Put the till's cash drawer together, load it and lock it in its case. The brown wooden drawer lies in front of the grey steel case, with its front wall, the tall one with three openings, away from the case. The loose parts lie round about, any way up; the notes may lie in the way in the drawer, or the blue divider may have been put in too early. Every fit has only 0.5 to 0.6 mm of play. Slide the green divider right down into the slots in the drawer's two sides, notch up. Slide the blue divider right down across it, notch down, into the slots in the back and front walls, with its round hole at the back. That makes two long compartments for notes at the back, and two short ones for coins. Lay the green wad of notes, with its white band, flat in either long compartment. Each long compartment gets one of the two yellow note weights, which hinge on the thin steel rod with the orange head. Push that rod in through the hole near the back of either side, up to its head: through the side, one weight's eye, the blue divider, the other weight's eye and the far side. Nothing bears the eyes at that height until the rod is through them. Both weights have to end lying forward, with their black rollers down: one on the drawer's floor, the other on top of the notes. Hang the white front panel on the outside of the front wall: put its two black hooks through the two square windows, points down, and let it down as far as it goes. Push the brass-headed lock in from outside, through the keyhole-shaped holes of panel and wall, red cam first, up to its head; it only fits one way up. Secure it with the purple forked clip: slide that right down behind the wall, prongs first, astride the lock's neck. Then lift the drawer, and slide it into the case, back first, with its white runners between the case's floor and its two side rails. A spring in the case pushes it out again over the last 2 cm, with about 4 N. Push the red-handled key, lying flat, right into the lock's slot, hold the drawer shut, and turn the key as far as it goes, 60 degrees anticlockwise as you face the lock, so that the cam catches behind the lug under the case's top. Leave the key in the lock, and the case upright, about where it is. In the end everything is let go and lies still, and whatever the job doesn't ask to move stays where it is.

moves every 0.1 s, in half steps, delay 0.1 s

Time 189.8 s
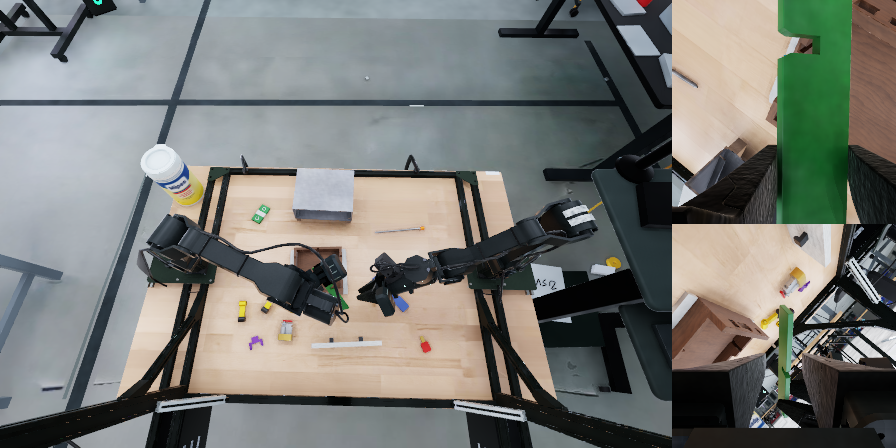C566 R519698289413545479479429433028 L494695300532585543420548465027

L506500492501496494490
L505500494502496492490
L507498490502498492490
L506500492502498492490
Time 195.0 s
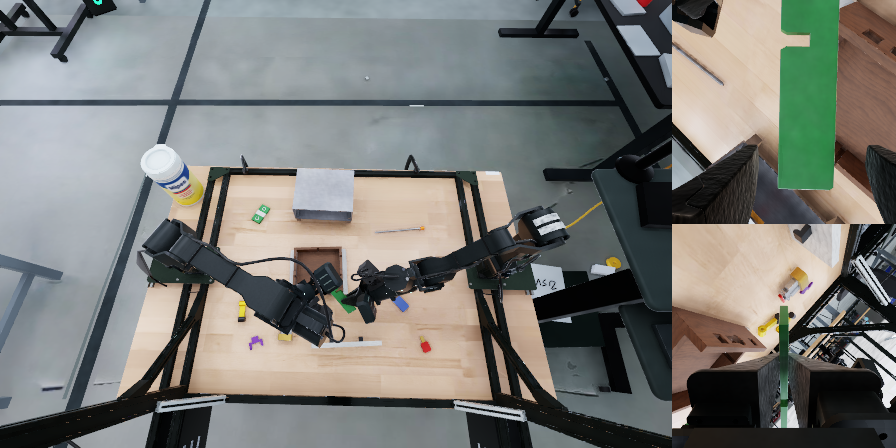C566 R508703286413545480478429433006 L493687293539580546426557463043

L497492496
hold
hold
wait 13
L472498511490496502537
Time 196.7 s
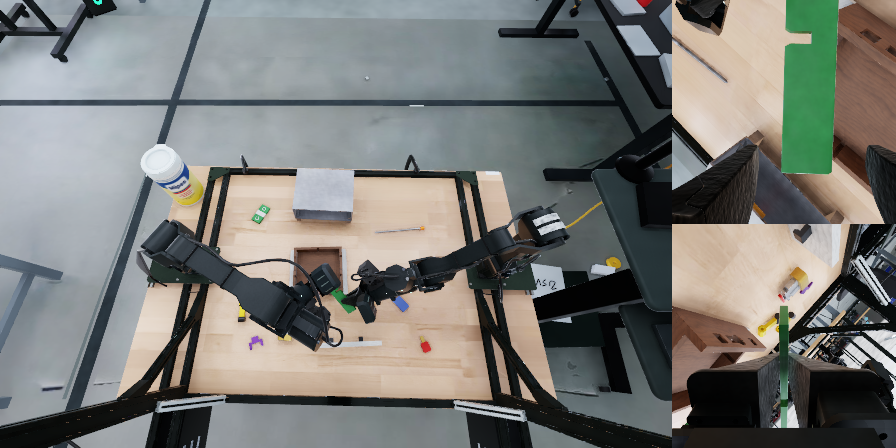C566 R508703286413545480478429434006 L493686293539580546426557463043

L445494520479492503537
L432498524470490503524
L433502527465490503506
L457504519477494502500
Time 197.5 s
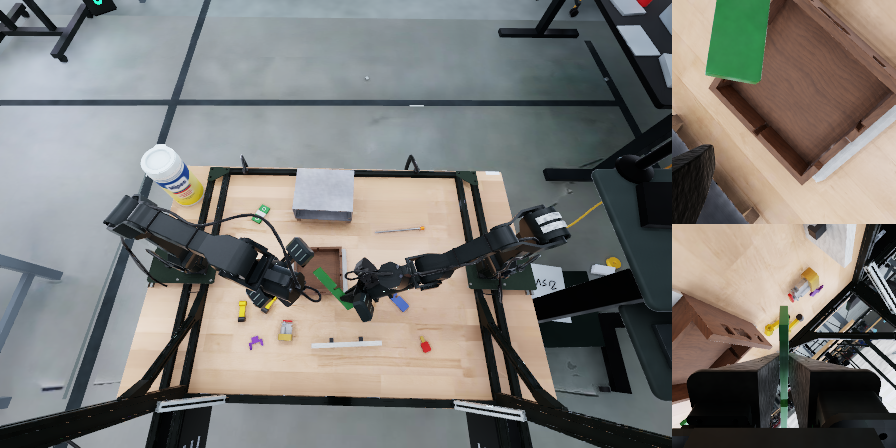C566 R507702288417553482475436427006 L476687300533593518431537437079

R487488527531488478495 L488528514460492496500
R487490525530486477495 L493528514461492494500
R487494527528484476495 L496530513462496490500
R488498528526484475495 L497532514462496487500
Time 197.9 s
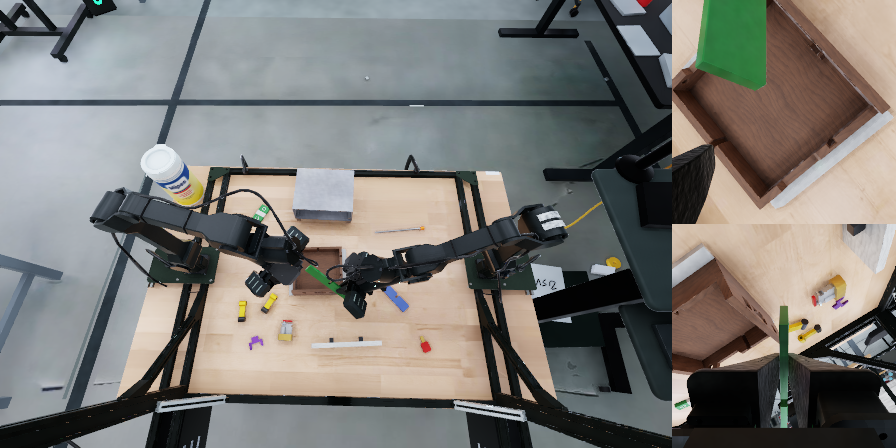C566 R504700294428568488474457414006 L474693304536593495437520425079

R488504528524484474495 L497532514462496486500
R487510527525482472495 L498532517464496482500
R487522525525480472495 L499532515466498479500
R487530527522480473495 L498532517467500477500
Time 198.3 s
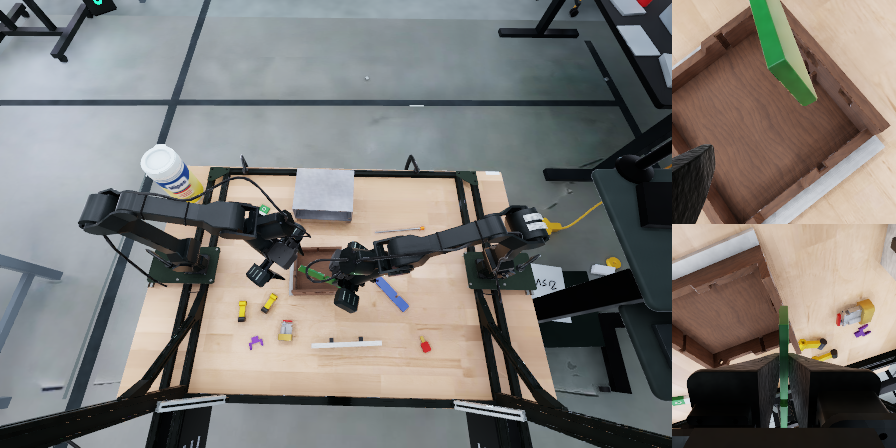C566 R501700299443582493479477405006 L474699307547584473441507419079

R487540530521480472495 L499530515470502474500
R487544525518480473495 L499528515473502473500
R494532517511486483495 L499518511484500483500
R493524514507488486495 L498516508487500485500
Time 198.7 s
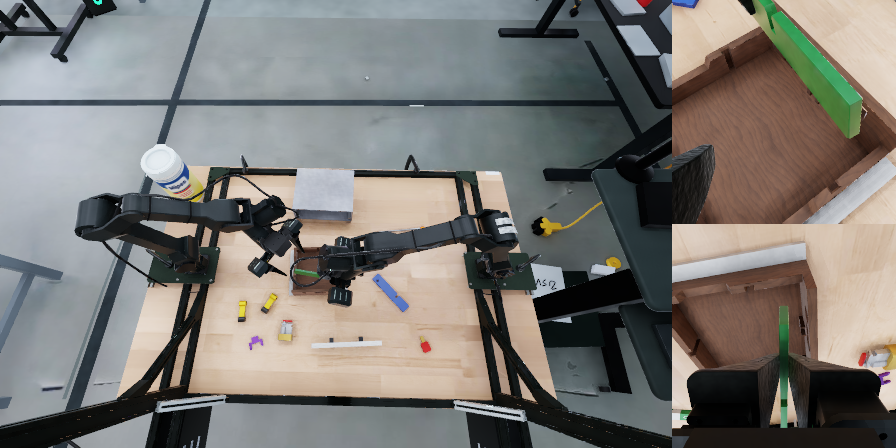C566 R499708304459591497490493401006 L474704310560568458442501419079

R493524514507488486495 L498518508487500485500
R492524516507488486495 L497518510487502485500
R495522511505490489495 L499512506491502487500
R496510504503494495495 L498508504496502491500
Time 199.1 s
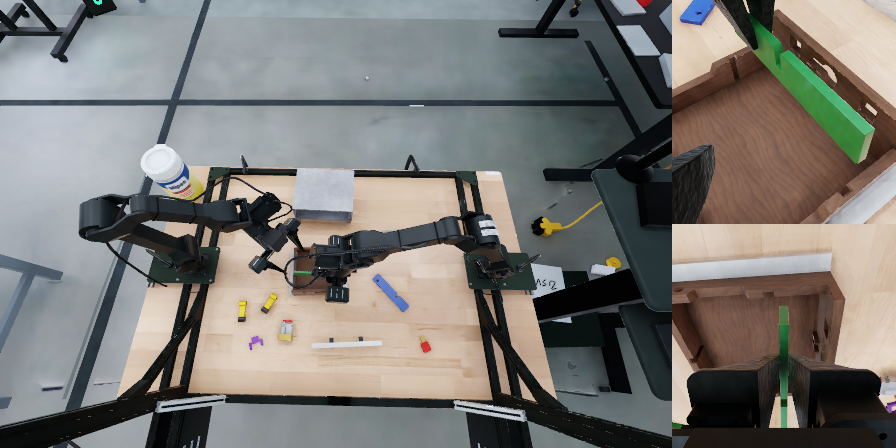C566 R497712307468595499498498400006 L474707312566558453442500419079

R497510505501496494495 L498508504496500494500
R497508505501496494495 L498508504496500494500
R497512505504496493495 L498508504496500496500
R496510503503494495495 L499506502496502496500
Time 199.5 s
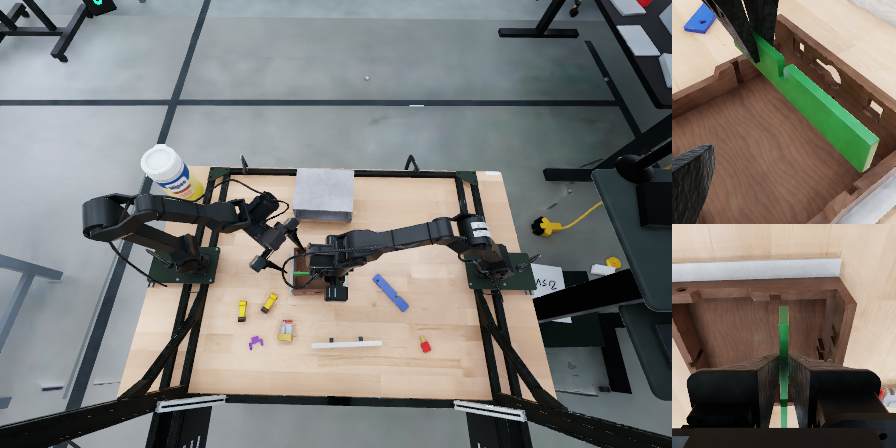C566 R497714308472596499500499400006 L474708313569553451442501419079

R498508504503494495495 L499508502497502496500
R497508505503496495495 L499506502498500495500
R498508504500496496495 L496506503498500495500
R499504502
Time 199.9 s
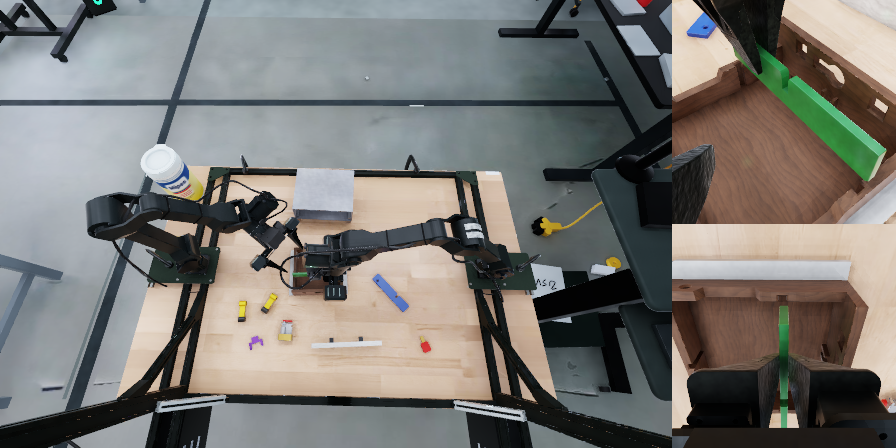C566 R496716309476597500504500400006 L474709313571550450441502419079

hold
hold
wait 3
R502500501502504501495
R503500499
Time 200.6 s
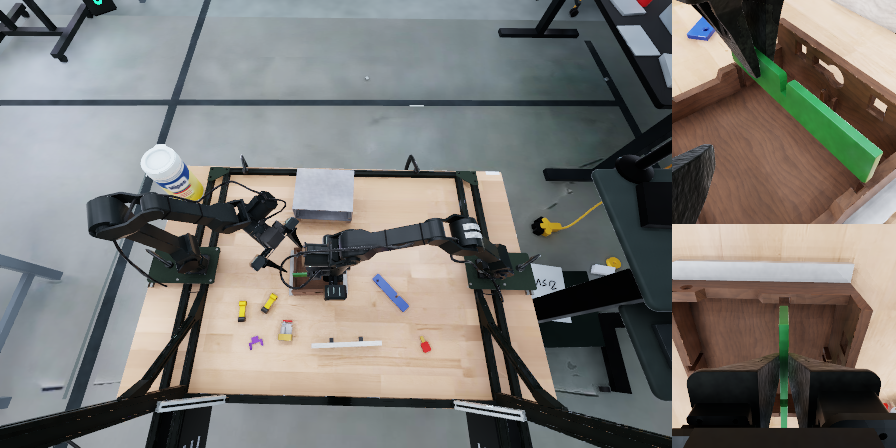C566 R496717309477597499505500400006 L474709313571549449441502419079

hold
hold
hold
hold
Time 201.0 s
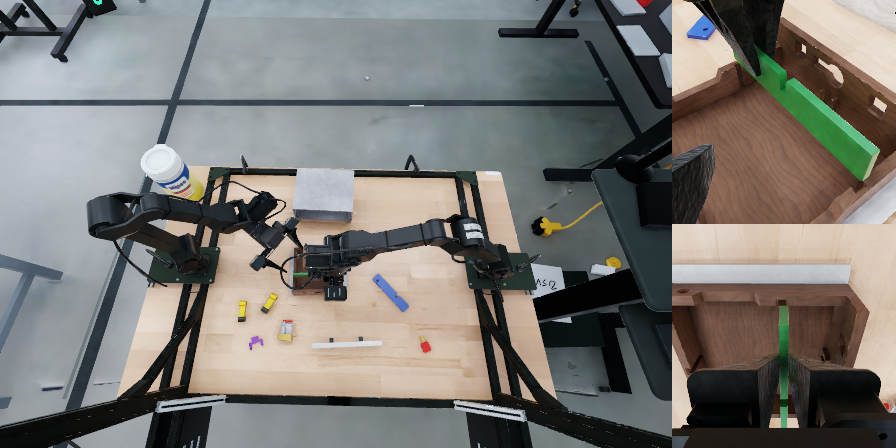C566 R496717308476597500503501400006 L474709313571549449441502419079

hold
R501500503
R501502503501502503495
R501504503
hold
R500506500
R500512500
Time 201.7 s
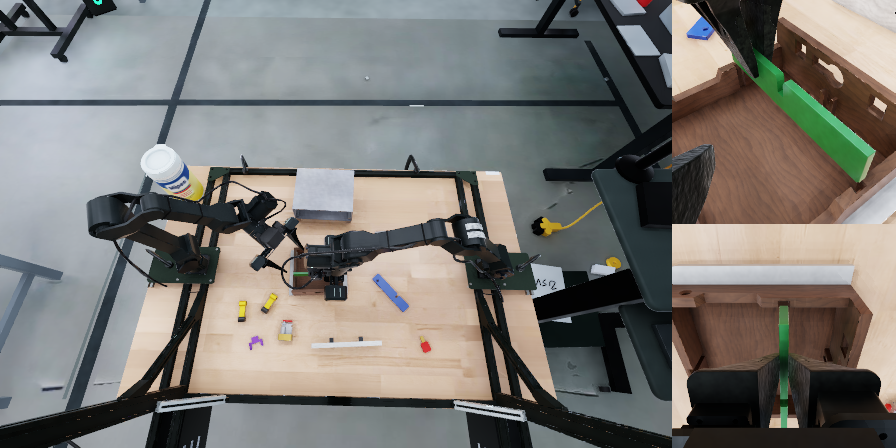C566 R496717309475597501503501400006 L474709313571549449441502419079

R501516498
R500516500
R500520500499500497495
R499524497
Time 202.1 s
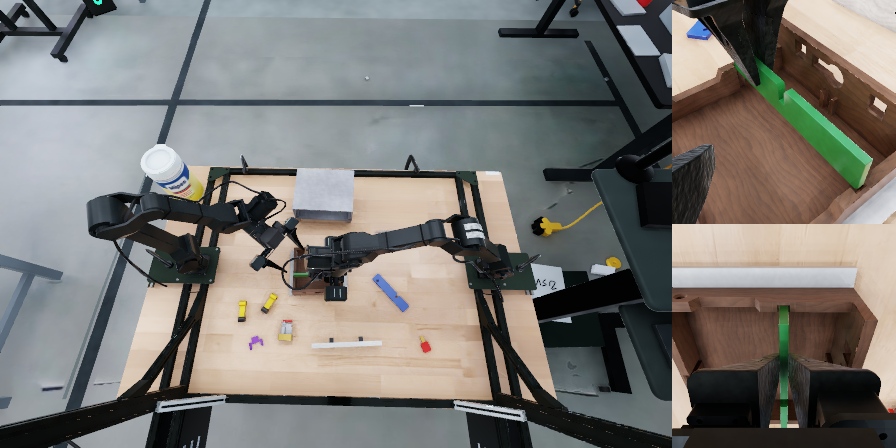C566 R496720309475597501503501400006 L474709313571549449441502419079

R498518499500500496495
R499514502
R500512500
R501514498
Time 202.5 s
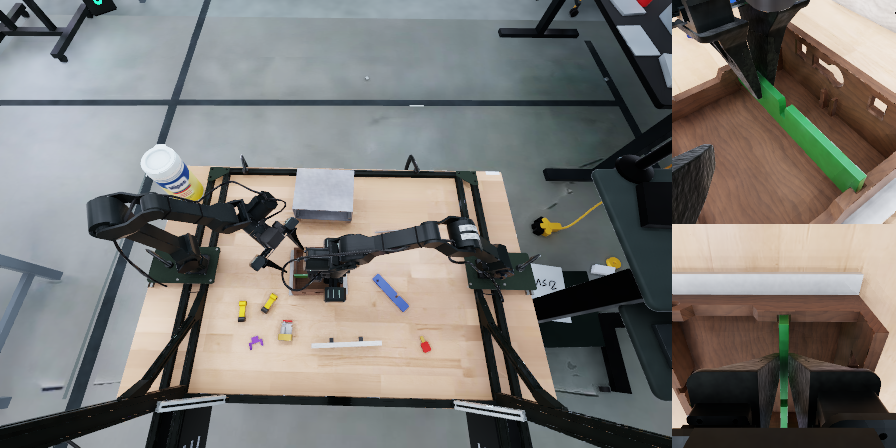C566 R496723309477597501503501400006 L474709313571549449441502419079

R498512499
R500512500
R500510500
R500508500
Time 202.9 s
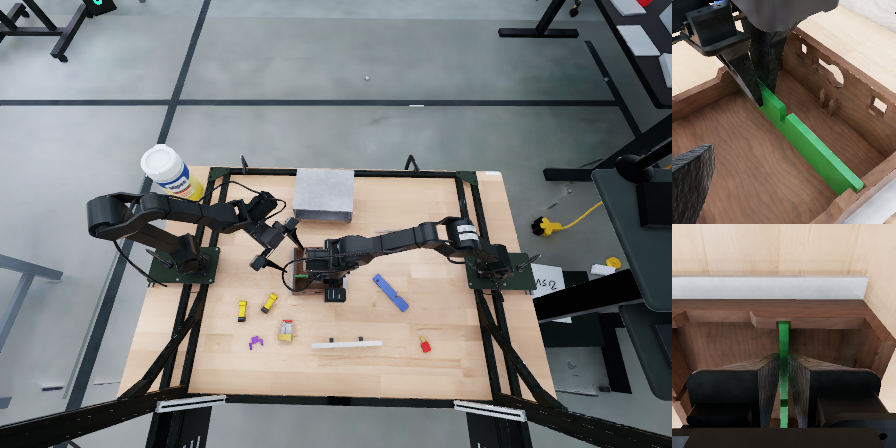C566 R496725309477597501502501400006 L474709313571549449441502419079

R500506500
hold
R502504501
hold
R501504498
hold
R502502501501500498514 L504498497494494508500
R500502500500500500510 L503496495489488517500
R504478497500500500507 L504492491487482522500
